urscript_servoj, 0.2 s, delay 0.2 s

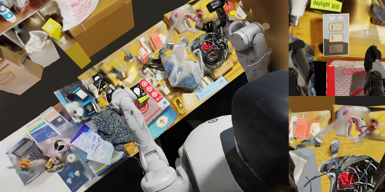R joints -53 -65 81 -111 -65 10 79, 564 -254 327, 81 11 -57, 14 -99 2, 120. L joints 73 -93 -93 -104 98 16 -81, 472 303 118, 49 19 -85, 38 -93 0, 80. Camera 175 226 1129, 20 -7 -98, -39 -92 -1
servoj([-0.9220, -1.1299, 1.4176, -1.9385, -1.1281, 0.1680, 1.3830]) # right
rq_move(0) # right
servoj([1.2810, -1.6280, -1.6260, -1.8150, 1.7160, 0.2849, -1.4191]) # left
rq_move(86) # left

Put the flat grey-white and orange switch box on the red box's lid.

servoj([1.2828, -1.6601, -1.6630, -1.7392, 1.7163, 0.2540, -1.3290]) # left
rq_move(85) # left
